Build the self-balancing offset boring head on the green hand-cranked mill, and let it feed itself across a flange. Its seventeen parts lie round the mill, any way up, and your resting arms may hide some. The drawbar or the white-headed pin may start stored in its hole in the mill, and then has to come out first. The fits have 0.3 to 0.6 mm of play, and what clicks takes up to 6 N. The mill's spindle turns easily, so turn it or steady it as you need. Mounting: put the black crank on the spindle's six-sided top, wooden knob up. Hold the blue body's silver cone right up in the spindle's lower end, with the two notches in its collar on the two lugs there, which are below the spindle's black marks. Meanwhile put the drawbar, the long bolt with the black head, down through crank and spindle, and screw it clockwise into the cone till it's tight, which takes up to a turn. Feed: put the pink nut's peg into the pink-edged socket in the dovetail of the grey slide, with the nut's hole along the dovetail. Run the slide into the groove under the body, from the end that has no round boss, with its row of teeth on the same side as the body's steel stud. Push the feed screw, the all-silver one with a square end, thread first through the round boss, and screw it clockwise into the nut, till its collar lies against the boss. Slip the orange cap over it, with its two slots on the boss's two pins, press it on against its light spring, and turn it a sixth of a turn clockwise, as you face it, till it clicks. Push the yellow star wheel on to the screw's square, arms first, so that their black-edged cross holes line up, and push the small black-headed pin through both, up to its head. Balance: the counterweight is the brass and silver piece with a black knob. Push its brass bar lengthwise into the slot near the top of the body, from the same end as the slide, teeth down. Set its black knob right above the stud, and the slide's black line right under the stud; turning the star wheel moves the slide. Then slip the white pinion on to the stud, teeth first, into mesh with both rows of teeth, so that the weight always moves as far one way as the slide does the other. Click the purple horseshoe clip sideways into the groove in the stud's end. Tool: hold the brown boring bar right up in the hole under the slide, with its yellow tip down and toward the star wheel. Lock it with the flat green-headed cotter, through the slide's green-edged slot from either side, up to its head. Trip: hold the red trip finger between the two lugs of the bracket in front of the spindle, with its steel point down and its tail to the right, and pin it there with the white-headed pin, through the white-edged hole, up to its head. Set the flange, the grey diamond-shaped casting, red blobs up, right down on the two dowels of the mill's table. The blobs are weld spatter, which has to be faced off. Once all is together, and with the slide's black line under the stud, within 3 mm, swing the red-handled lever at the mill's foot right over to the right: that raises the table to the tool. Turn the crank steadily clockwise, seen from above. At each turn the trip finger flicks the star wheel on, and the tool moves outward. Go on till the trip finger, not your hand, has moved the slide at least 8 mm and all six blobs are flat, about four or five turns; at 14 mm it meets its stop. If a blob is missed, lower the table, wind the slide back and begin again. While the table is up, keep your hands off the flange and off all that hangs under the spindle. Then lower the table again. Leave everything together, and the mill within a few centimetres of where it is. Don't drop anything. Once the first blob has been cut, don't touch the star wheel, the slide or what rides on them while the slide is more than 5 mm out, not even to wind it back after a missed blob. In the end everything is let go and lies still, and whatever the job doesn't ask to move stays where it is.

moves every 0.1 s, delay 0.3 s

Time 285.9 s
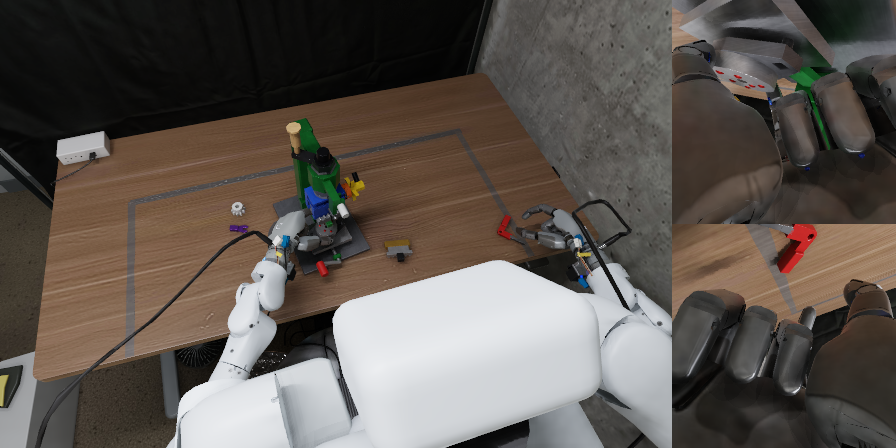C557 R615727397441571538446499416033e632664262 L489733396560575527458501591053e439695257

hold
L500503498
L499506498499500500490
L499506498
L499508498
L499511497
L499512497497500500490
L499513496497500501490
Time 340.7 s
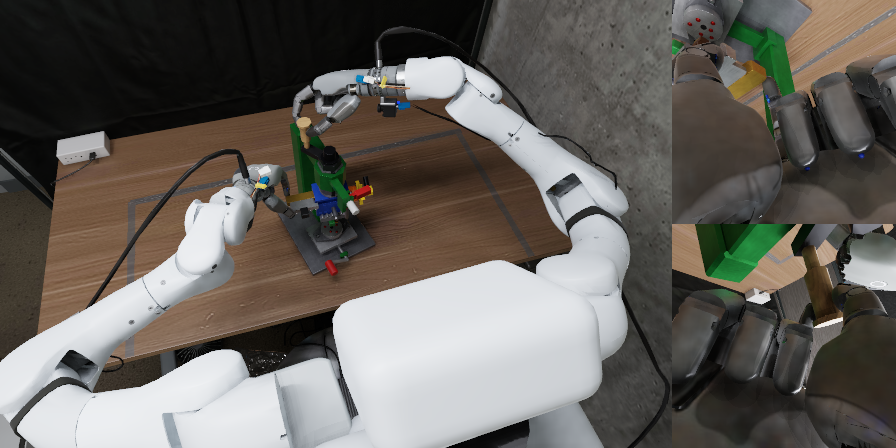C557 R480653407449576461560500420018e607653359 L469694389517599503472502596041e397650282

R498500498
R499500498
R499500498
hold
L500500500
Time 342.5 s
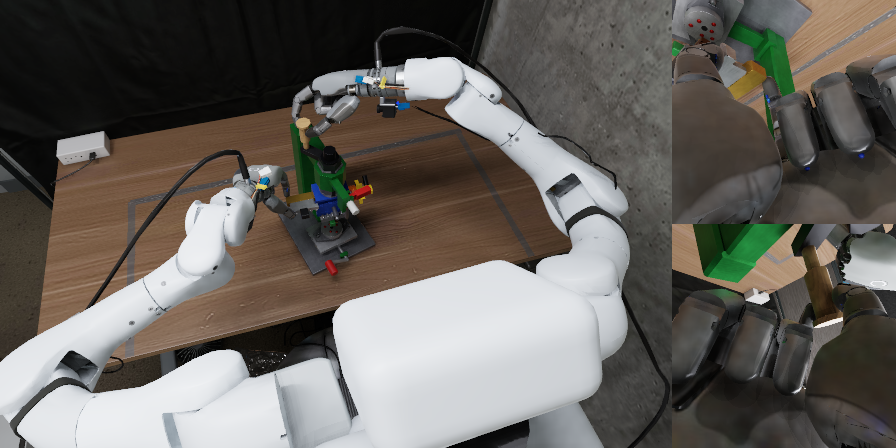C557 R480653407449576461560500420018e607653359 L469694388516599503472502596041e397650282

hold
hold
hold
hold
L502500500
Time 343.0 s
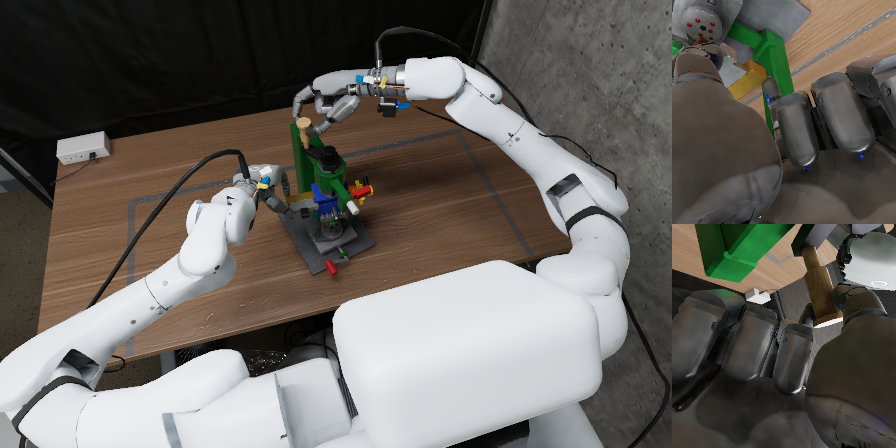C557 R480653407448576461560500420018e607653359 L469694389516599503472502596041e398650282

L502500499
L503500499
L504500499
L504500499
L504500499
L504500499
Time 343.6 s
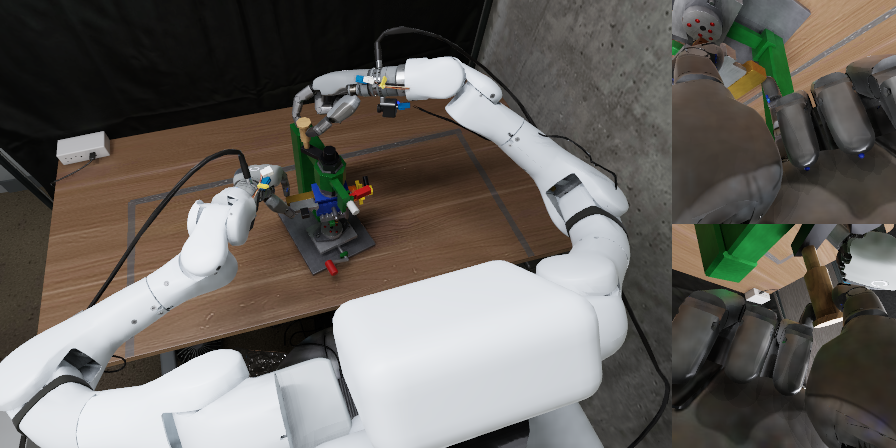C557 R480653407448576461560500420018e607653359 L469694388516599503471501596041e398650283

L504500499
L504500499
L504500499
L504500499
L504500499
L501500499
L498500498
L499500498
L500500497
hold
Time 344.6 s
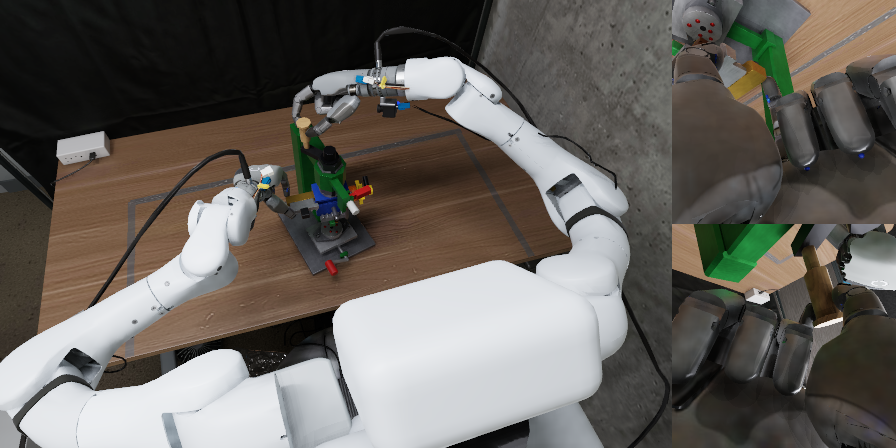C557 R480653407449576461560500420018e607653359 L469694388516599503472502596041e398650282

hold
hold
hold
hold
hold
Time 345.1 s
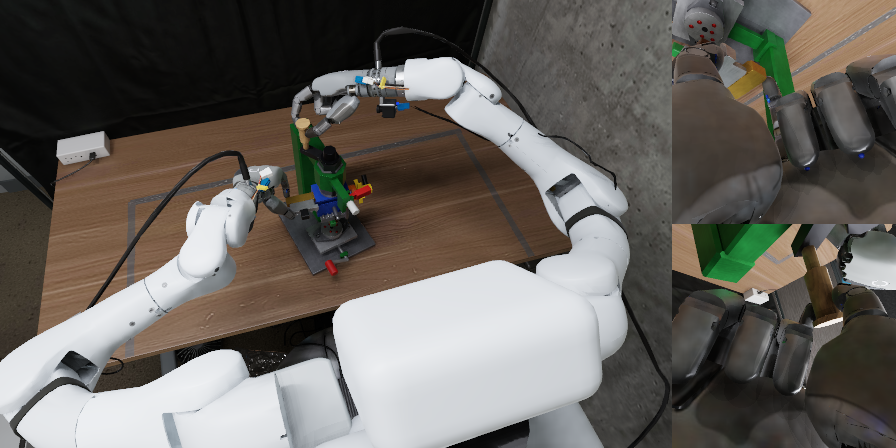C557 R480653407449576461560500420018e607653359 L469694388516599503472501596041e398650282

L502501500500499500490
L503501500500498500490
L505501500500498500490
L506500500499498500490
L508500501
L510500502
L500500500500500500490
R498500498 L500500500
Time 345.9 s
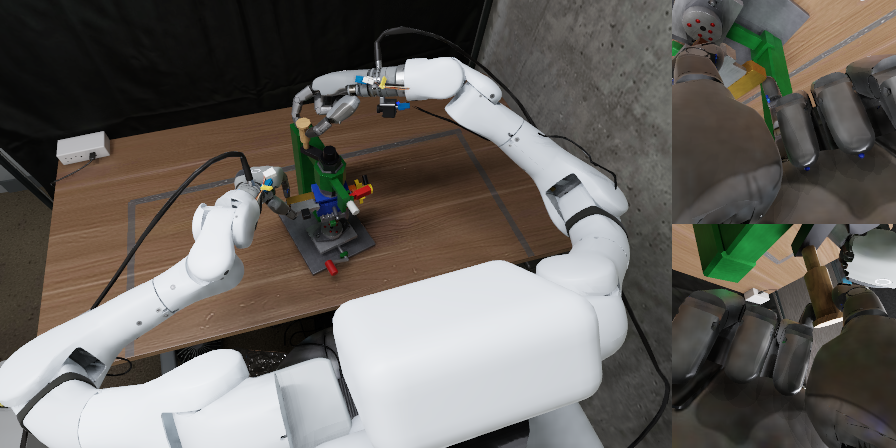C557 R480653407449577461560500420018e607653359 L470694388515599504467502594041e398651284

R498500498
R498500498
R498500498
R498500498 L501501501502501501490
R499500498 L500501501504503501490
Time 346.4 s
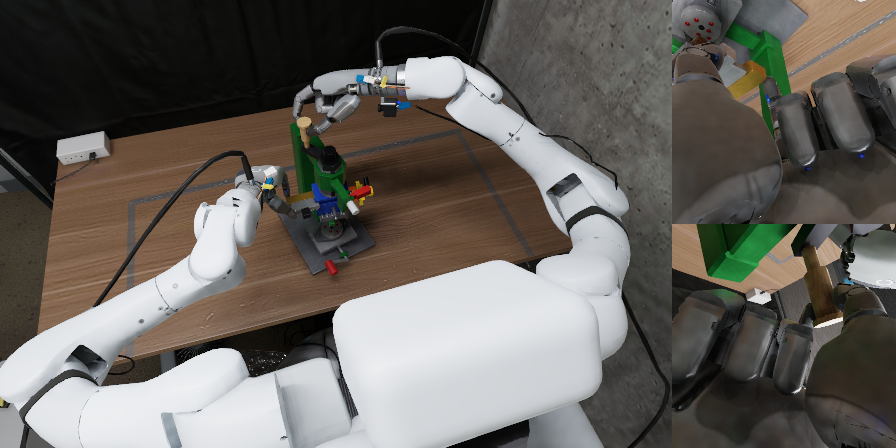C557 R481653407449577461560500420018e607653359 L470694388515599504467502594041e399651284

R499500498 L500501500503503501490
R499500498 L498501499
R499500499
hold
hold
hold
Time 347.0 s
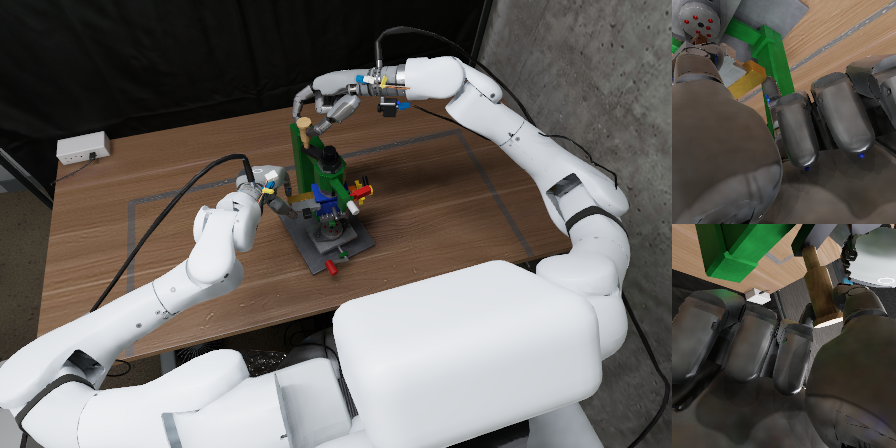C557 R480653407449576461560500420018e607653359 L470694388514599507470498595041e398651283

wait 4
L502501501
L504501501
L507501502500500499490
L507501502
L507501502
L508501502
L507501502
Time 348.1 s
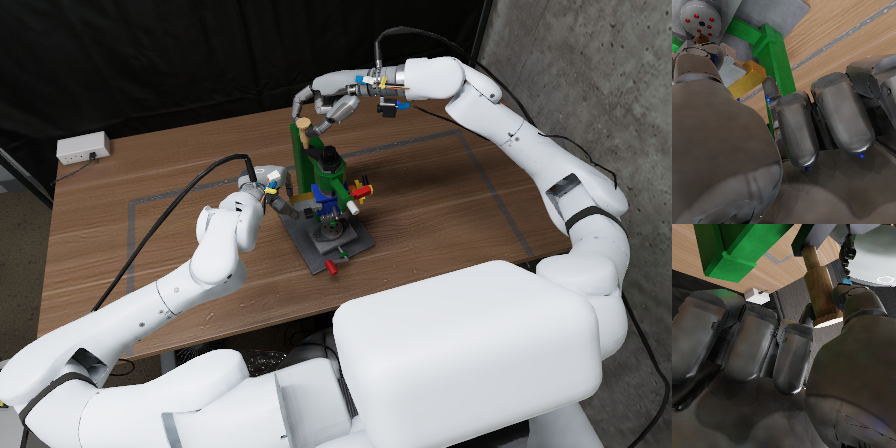C557 R480653407449576461560500420018e607653359 L472694389514599507470498595041e399652284

L507501502
L507501502
L507501502
L508501502
L508501502
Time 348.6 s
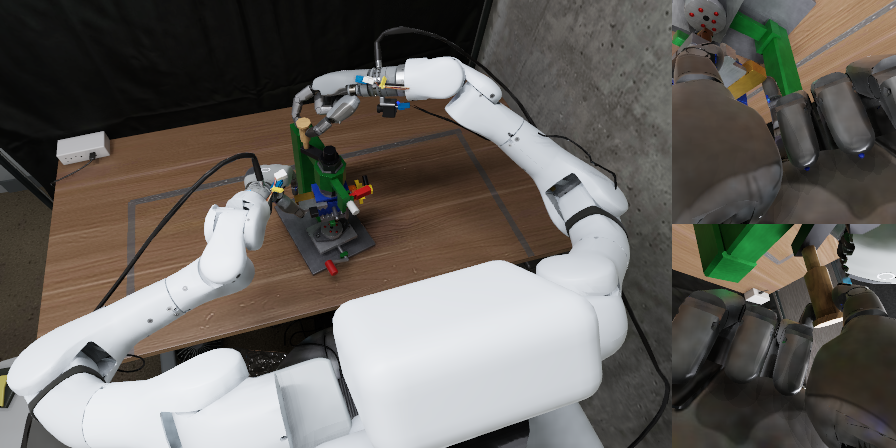C557 R480653407449576461560500420018e607653359 L475694389514599507470497595041e400654287

L507501502
L507501502
L508501502
L507501501
L504501501
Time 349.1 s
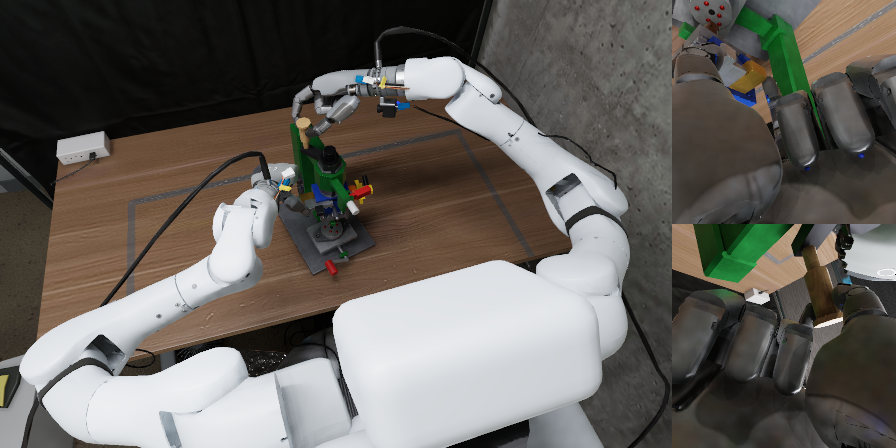C557 R480653407449576461560500420018e607653359 L478694390515599507470498595041e402656291

hold
hold
hold
hold
hold
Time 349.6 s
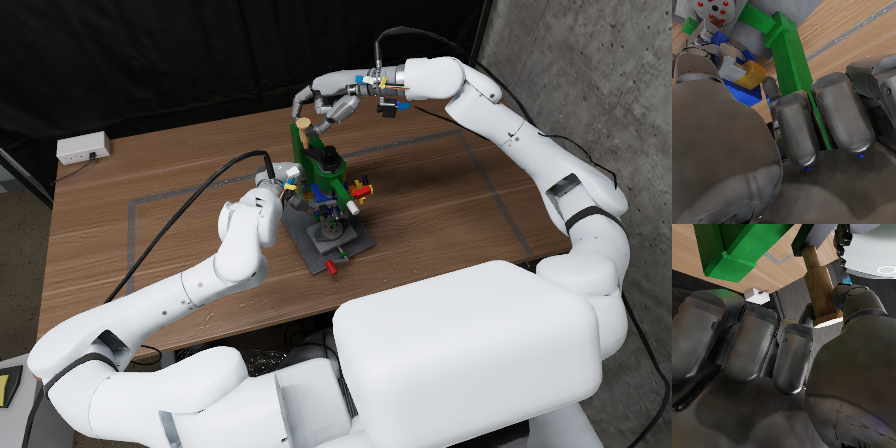C557 R480653407449576461560500420018e607653359 L480694391515599507470498595041e403657293

hold
L500501500500500500537
L500500500500500500537
L500500500500500500529
L500500500500500500506
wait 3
L499500501502500493500
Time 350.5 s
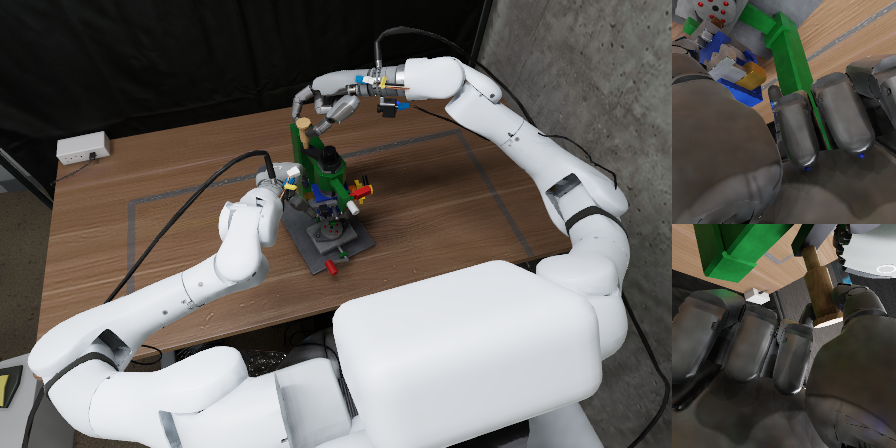C557 R480653407449576461560500420018e607653359 L480694391515599507470498595072e403657291

L498501502504500487500
L492502504506498480500
L490503506507498475500
L486503507507498476500
L485505505506498479500
L492506503503498487500
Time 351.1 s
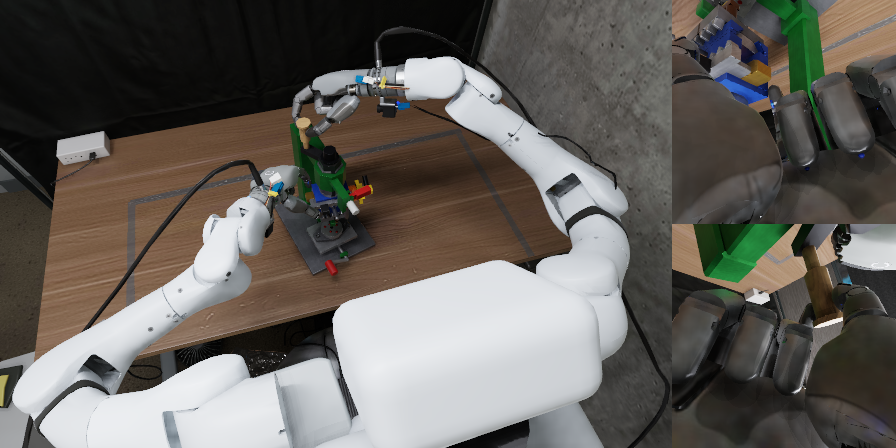C557 R480653407449576461560500420018e607653359 L481694392542590513471499596072e401659279

L498506502501498494500
L507501503
L509499503
L509500502
L510499502
